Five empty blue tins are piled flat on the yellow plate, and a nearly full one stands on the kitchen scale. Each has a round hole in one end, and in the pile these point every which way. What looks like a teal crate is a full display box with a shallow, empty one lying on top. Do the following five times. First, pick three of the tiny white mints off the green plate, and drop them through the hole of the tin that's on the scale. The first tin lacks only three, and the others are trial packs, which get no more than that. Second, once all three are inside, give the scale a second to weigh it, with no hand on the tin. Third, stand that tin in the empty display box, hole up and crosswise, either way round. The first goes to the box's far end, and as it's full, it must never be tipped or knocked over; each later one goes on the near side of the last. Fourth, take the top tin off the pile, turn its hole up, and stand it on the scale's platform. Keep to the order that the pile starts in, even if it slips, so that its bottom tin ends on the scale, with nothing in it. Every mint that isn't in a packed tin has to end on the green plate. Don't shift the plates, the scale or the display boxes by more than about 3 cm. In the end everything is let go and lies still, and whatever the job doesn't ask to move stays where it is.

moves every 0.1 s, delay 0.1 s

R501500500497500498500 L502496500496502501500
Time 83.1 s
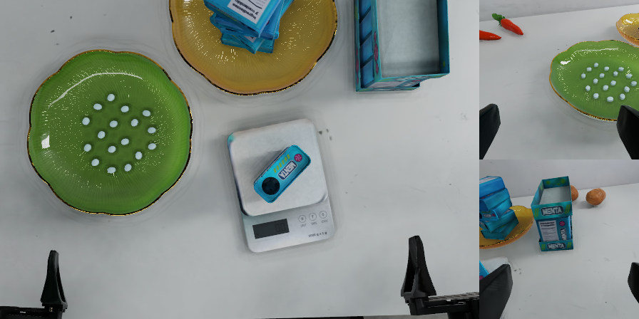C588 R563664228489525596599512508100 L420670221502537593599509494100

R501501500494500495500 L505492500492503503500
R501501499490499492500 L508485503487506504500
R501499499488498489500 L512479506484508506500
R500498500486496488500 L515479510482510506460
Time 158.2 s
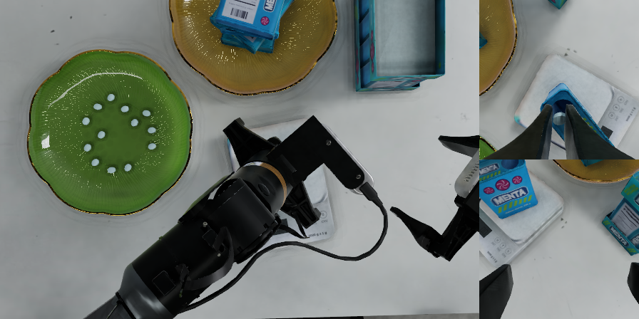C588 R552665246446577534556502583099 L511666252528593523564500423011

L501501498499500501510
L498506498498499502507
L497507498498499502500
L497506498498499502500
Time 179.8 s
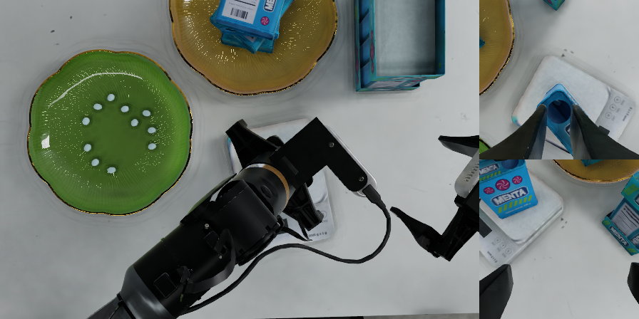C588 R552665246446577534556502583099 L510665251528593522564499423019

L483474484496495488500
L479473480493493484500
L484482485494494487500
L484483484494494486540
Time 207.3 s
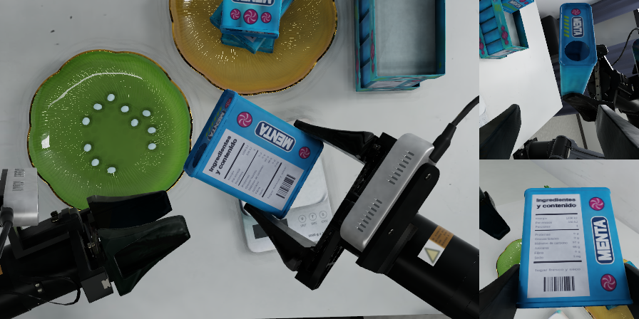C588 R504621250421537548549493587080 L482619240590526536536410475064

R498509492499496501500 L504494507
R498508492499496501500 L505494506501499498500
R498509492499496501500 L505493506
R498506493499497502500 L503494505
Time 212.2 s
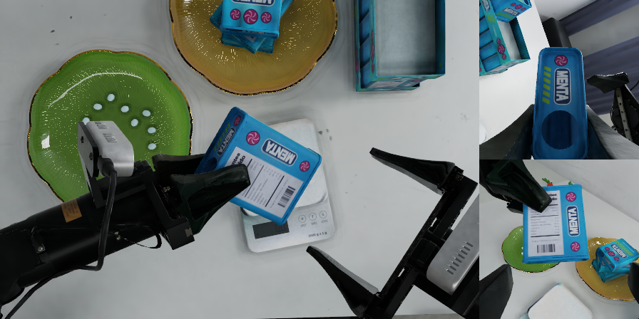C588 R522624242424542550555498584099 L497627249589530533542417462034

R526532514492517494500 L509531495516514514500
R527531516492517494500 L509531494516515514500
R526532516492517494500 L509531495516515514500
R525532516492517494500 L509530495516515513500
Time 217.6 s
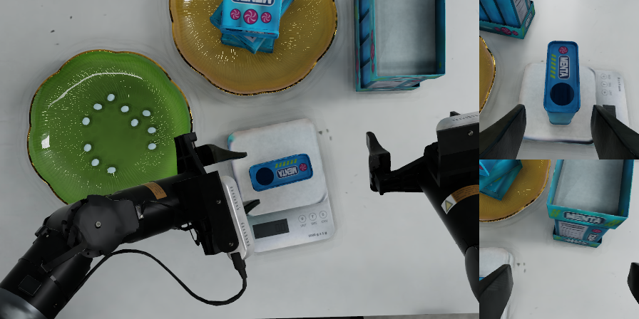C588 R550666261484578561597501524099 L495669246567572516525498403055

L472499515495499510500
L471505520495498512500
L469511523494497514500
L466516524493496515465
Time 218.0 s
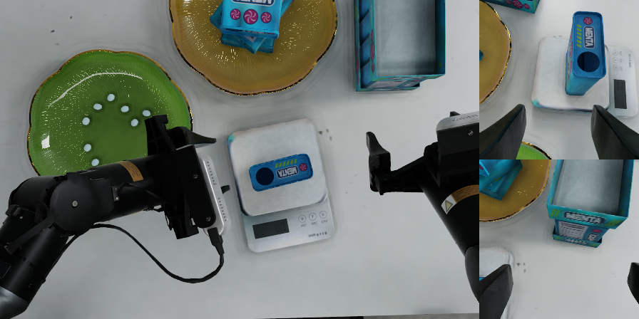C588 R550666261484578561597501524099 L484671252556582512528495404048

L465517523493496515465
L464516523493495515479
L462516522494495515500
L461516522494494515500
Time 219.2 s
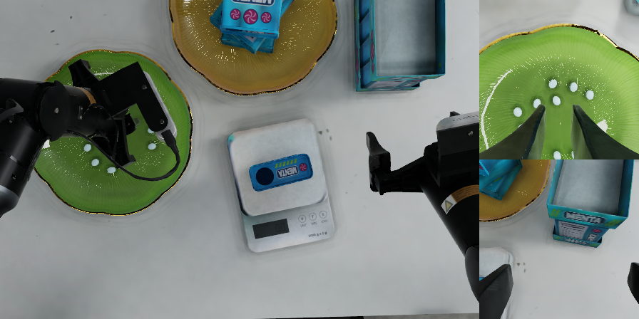C588 R550666261484578561597501524099 L453686267518598503546494411020

L469511512497494511500
L471510511498495510500
L477507508499496508500
L482506507499496506500
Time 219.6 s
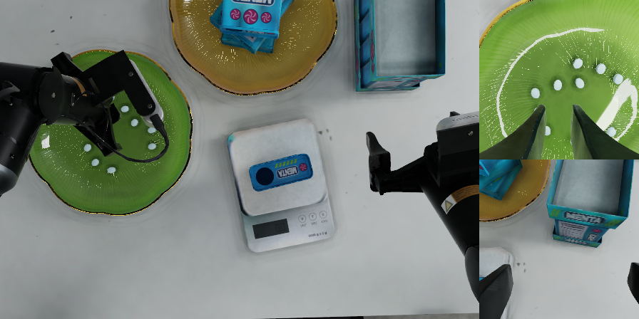C588 R550666261484578561597501524099 L445690270509600500550496414020

L486506506499497504500
L487506505499497504500
L488506504500498503500
L489505505500498503500
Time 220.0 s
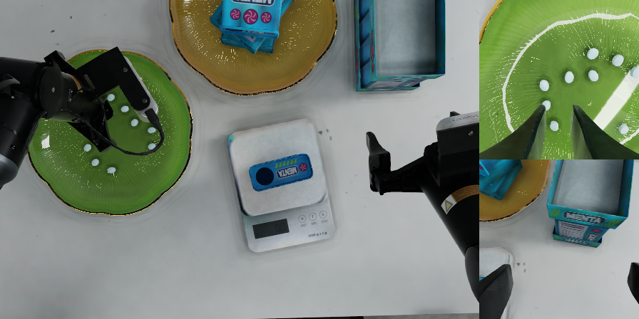C588 R550666261484578561597501524099 L443692270506600499552496415020

L490505505501498503500
L489506505500498503500
L491504505501498503500
L492503504
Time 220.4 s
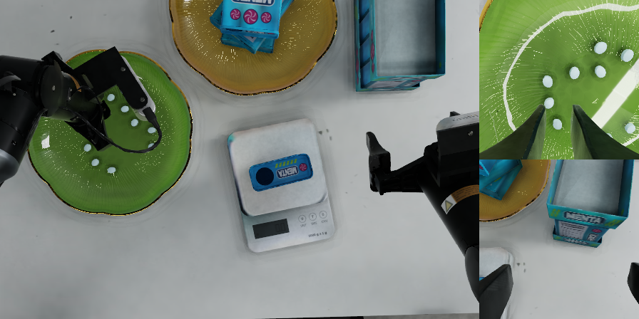C588 R550666261484578561597501524099 L441694270504600498553496415020

L494501504
L495500503
L495500503
L495500502
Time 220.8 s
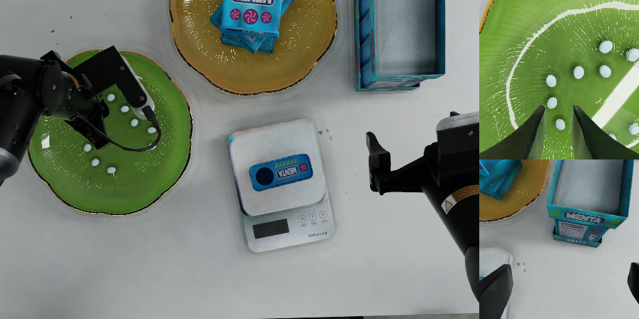C588 R550666261484578561597501524099 L441694271503600498553497416020

L496500502
L497500502
hold
hold
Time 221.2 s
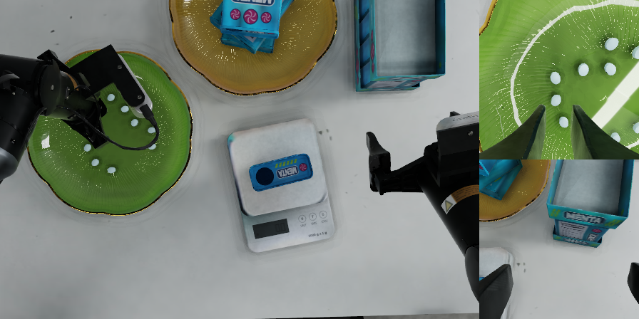C588 R550666261484578561597501524099 L440694271502600499554498416020

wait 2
L500508501
L499516503499499500500
L499519502
L499519500
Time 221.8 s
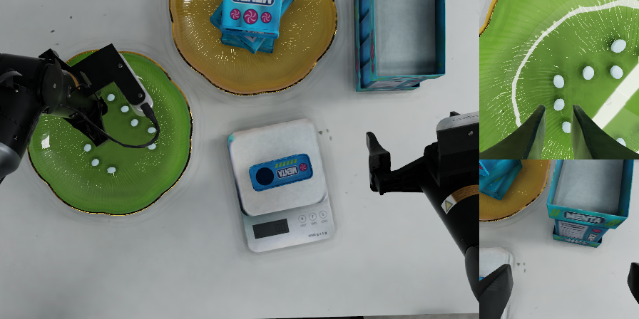C588 R550666261484578561597501524099 L439698272502600499554498416020

L500514499
L501511499
L501506498
L501503498
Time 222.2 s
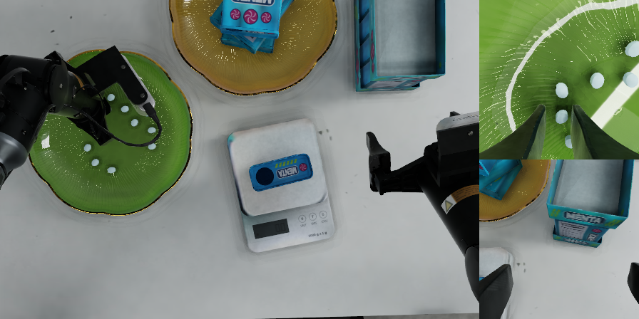C588 R550666261484578561597501524099 L439701272502600499555498416020

L501503498500500499486
L501503498500500499486
L501503497499500499495
L501502497
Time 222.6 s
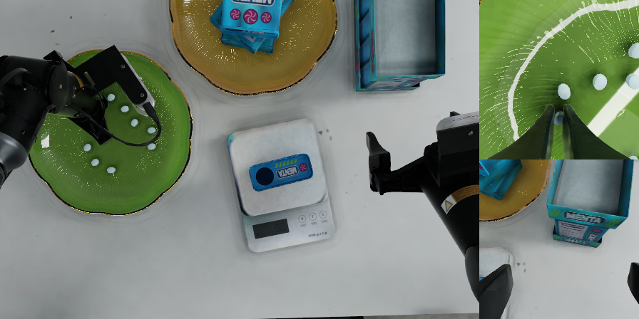C588 R550666261484578561597501524099 L439701273502600499555498417006

L501502497
L501502497
L503489496
L504477496
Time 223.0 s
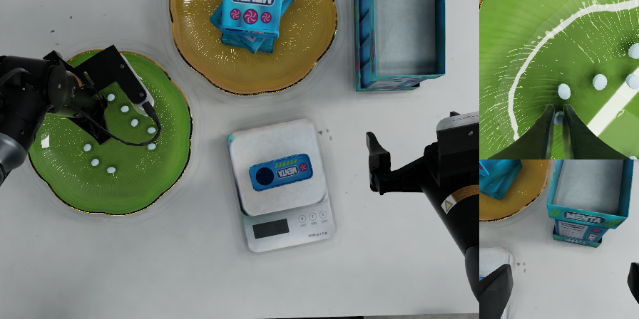C588 R550666261484578561597501524099 L439701273503600500555498417006

L516461492501500498500
L527447489503499497500
L539441487506498495500
L545442485506497494500
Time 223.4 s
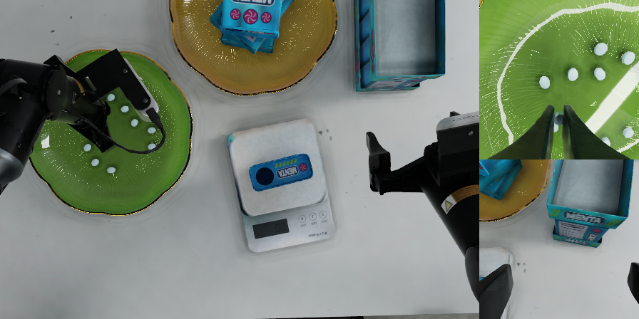C588 R550666261484578561597501524099 L447688268506600500556497417006

L548447482506497493500
L550450481506497493500
L547456482506497493500
L542461484506497494500
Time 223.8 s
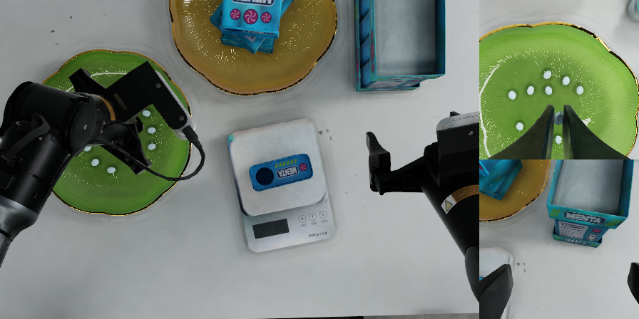C588 R550666261484578561597501524099 L461677262511599505557498418006

L538465486505497494500
L537468486505497495500
L538468486505497495500
L538469486505497494500
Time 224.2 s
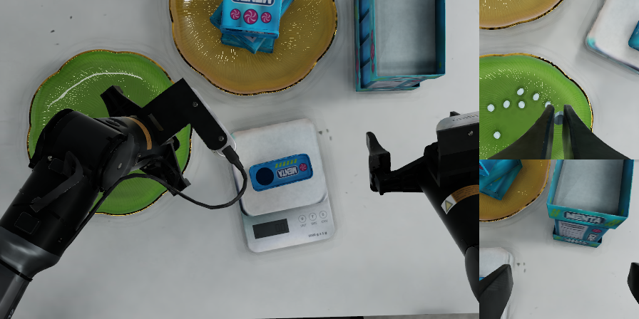C588 R550666261484578561597501524099 L474670257516598509560498420006

L538471485506497494500
L538474485506497495500
L539475485506498495500
L538481487507498495500
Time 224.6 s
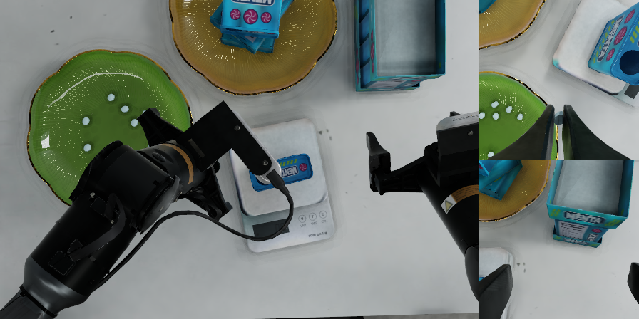C588 R550666261484578561597501524099 L487666251519597511561497421006

L535486490506498495500
L530490493506498495500
L526491496506498495500
L521492499505498496500
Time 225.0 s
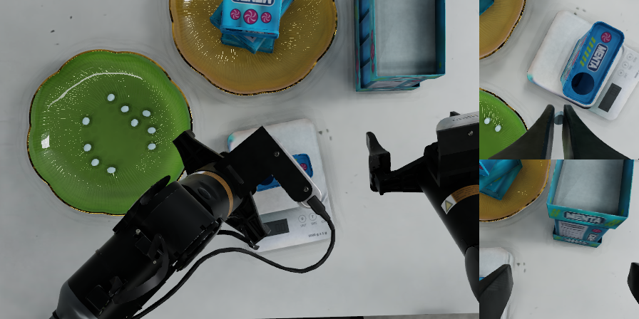C588 R550666261484578561597501524099 L496665246522596515562498422006

L516495501504499497500
L513497502504499498500
L512498503504499498500
L511498503504500498500
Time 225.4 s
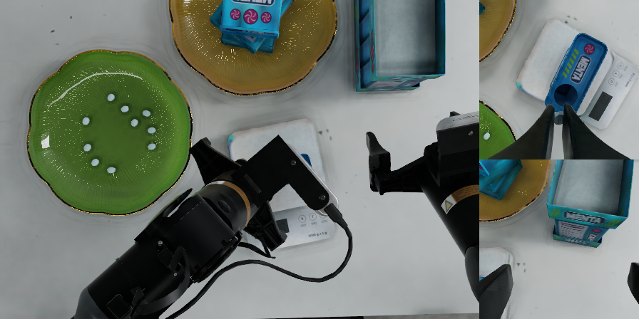C588 R550666261484578561597501524099 L501666245523596516563498423006

L509499502503500498500
L509499501503500498500
L508500501503500499500
L507498502503500499500
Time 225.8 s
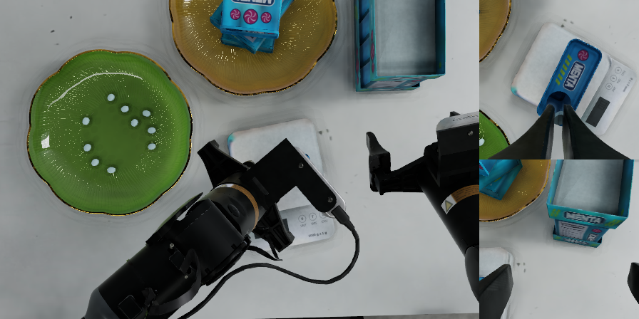C588 R550666261484578561597501524099 L502668244524596517563498422006

L505496503503500499500
L504494504503500499500
L503494504503500499500
L503494504503500499500
L503493504
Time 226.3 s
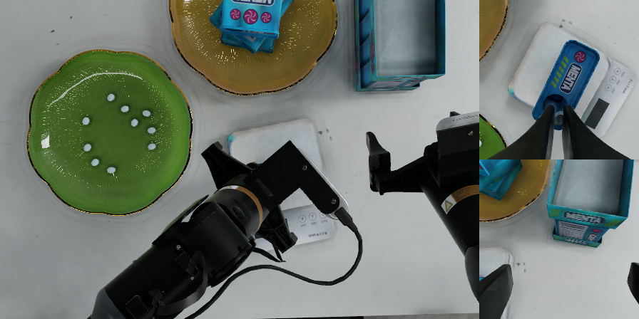C588 R550666261484578561597501524099 L503668244523596517563499422006

L503494503
L503494502
L503495502
L502495502
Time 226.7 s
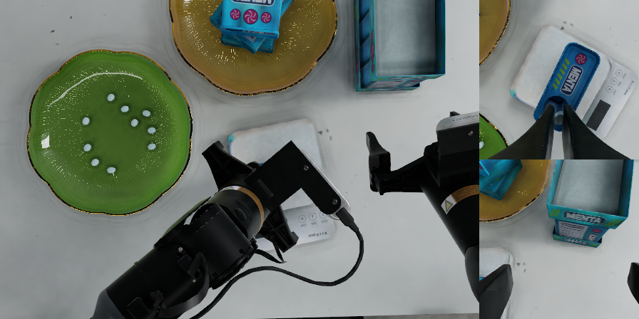C588 R550666261484578561597501524099 L503668245524595519563500422006

L501497501
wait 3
L500500502
L500500503
L500500503500500500514
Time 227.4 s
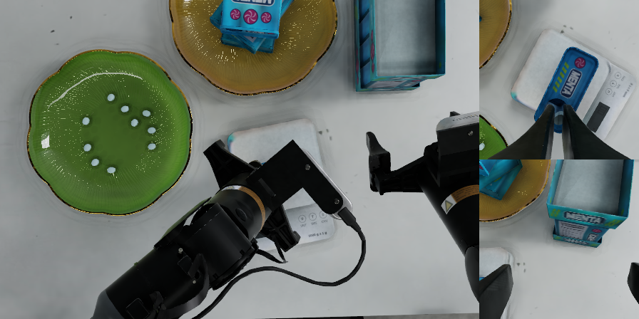C588 R550666261484578561597501524099 L504667245524595519563500422006

L499501502500500500514
L499501501499500500507
L499502501
L499502501
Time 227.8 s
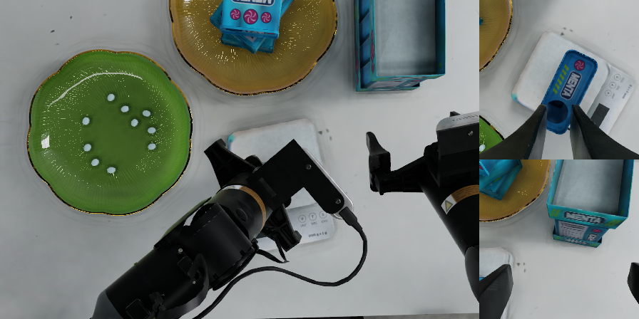C588 R550666261484578561597501524099 L504667246525595520563500422019

L499502501
L489496505
L480489508
L469491513
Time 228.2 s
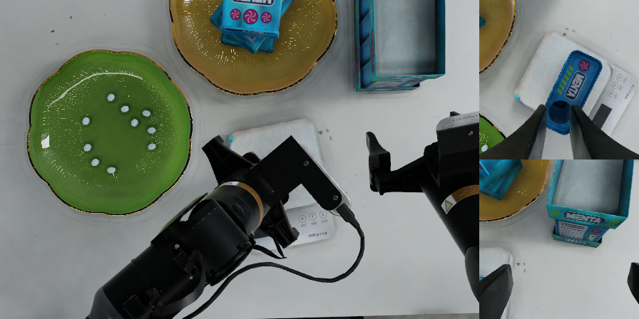C588 R550666261484578561597501524099 L500665249525595520563500423019

L462493515
L461498515
L462506514498501502500
L463511514497502503500
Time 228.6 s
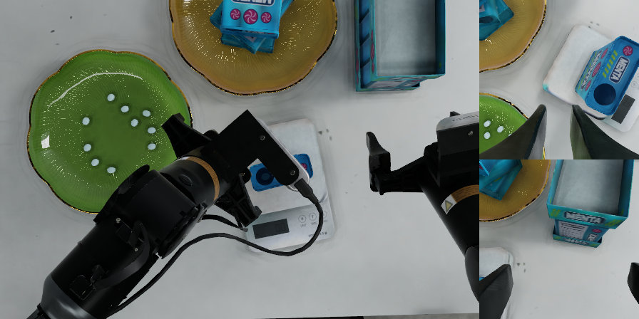C588 R550666261484578561597501524099 L490665254525595520563500423019

L464513515497503503500
L464516515496504505500
L465521514495505507500
L466525512493505508500
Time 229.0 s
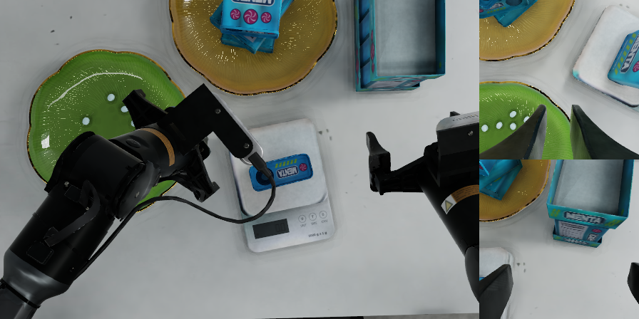C588 R550666261484578561597501524099 L478668261521596517561501421019

L467528512492505509500
L469529512492506510500
L471528513492506510500
L473530511492506509500
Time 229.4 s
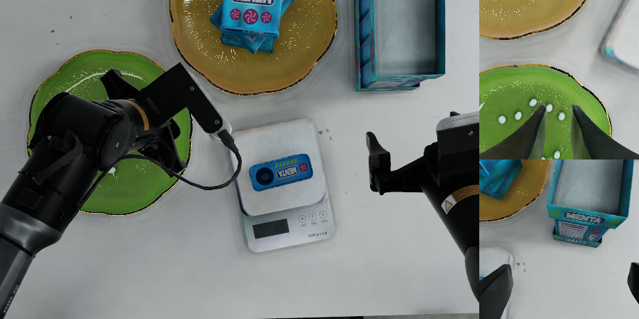C588 R550666261484578561597501524099 L468678266514599509556500417019

L477528508493505508500
L480526505494505507500
L484521504495504506500
L488516502496503505500
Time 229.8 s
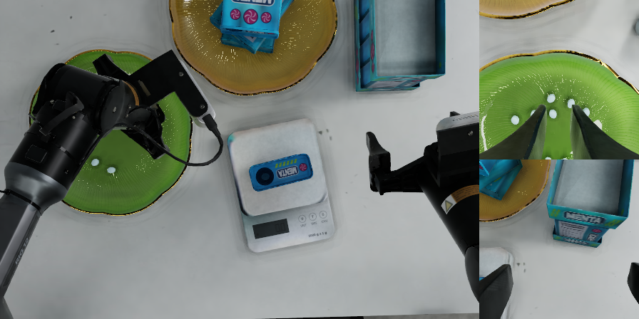C588 R550666261484578561597501524099 L461686269507600503552498415019

L491513500497502504500
L494512498498502503500
L495511499498501503500
L495511498498501502500
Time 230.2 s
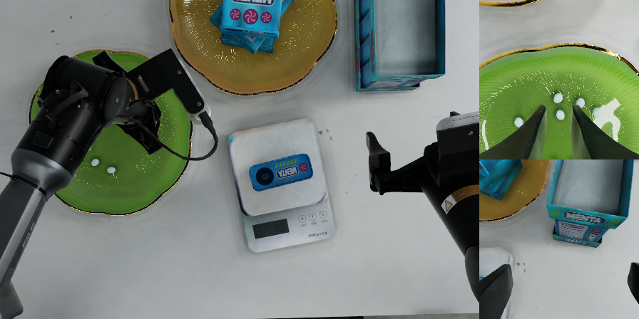C588 R550666261484578561597501524099 L459690270504600500551498414019

L495512498498501502500
L495511499
L495512498
L496509497
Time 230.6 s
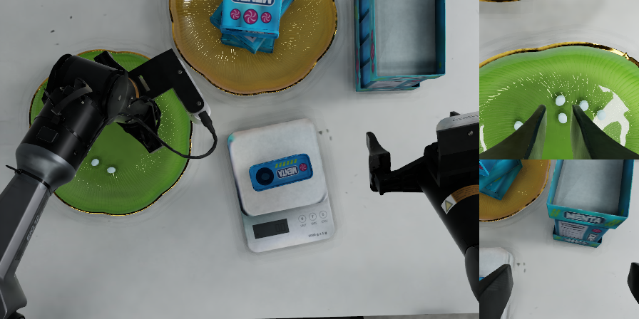C588 R550666261484578561597501524099 L459693270504600500550498414019

L496507497
L497505496
L497504496
L497504496
L497504496
L497503497
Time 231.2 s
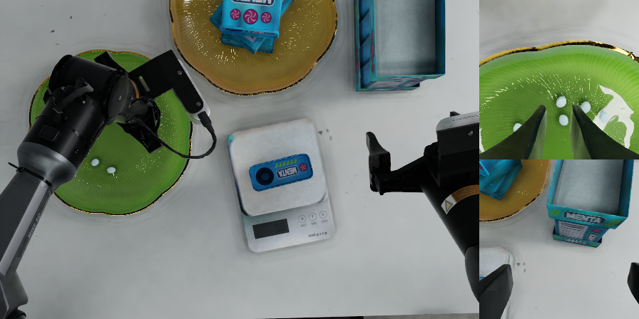C588 R550666261484578561597501524099 L459693270503600499550498414019

L498502498
L499501499
hold
hold
